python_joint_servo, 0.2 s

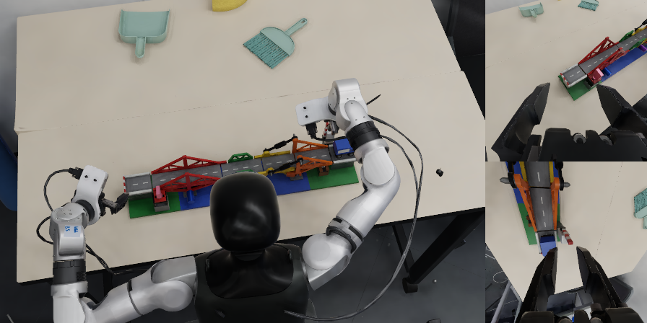R joints -107 -67 87 28 15 12 79, 369 -226 165, 23 1 -97, 97 8 23, 25. L joints 22 74 52 -20 -59 49 -42, 255 273 155, 70 -40 -60, -50 -87 0, 69. Camera -355 48 1332, 48 -5 -87, -10 -100 0
right.servo_j([-1.873, -1.170, 1.510, 0.495, 0.259, 0.211, 1.371])
right.gripper.move(0.025)
left.servo_j([0.376, 1.288, 0.911, -0.347, -1.038, 0.862, -0.733])
left.gripper.move(0.069)

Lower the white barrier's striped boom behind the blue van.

right.servo_j([-1.875, -1.162, 1.511, 0.499, 0.259, 0.210, 1.371])
right.gripper.move(0.026)
left.gripper.move(0.070)
